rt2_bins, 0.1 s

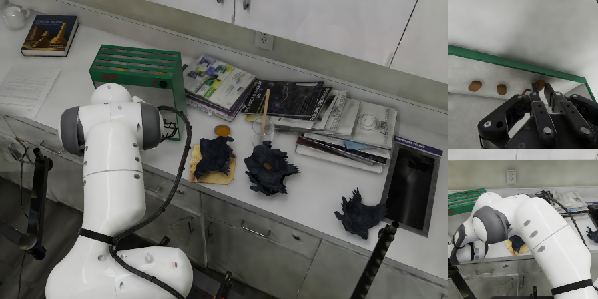R 577 489 34, 45 38 -81, -64 77 1, 18. Camera -135 -285 1227, 52 28 -80, 47 -88 0

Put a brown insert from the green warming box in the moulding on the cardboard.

0 122 122 139 128 128 128 255
